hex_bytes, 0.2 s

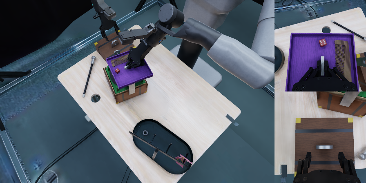R -133 760 713, 30 87 -40, -80 0 -61, 61. L -34 649 442, -59 77 -26, -41 -1 91, 7. Camera 879, 0 90 45, 100 0 0

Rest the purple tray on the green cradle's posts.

8008008008008008002367E990A8587F87FD808FFF
